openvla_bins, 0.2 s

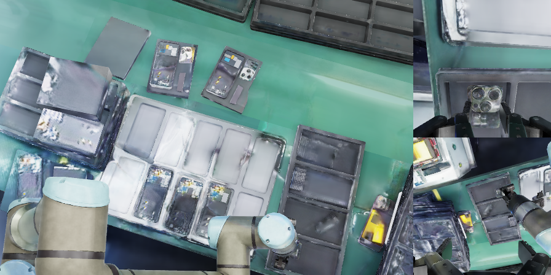R 249 334 905, 27 -13 95, -83 -54 16, 88. L 226 304 1300, 25 33 91, 27 -93 26, 40. Camera 1383, 0 -27 -96

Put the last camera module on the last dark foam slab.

128 128 128 128 128 128 255 108 89 131 128 124 115 88
